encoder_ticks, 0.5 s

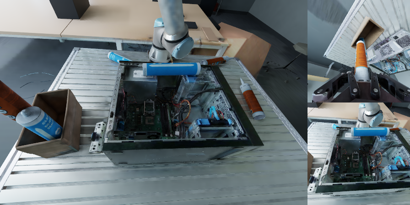R joints 26 -63 66 -76 -48 -113, 556 -421 313, 50 49 -71, -69 72 1, 48. Camera 737 -123 486, -60 11 -80, 5 99 10
2348,1334,2795,1182,1498,763,48

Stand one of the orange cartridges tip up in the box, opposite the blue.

2359,1336,2849,1105,1483,783,36
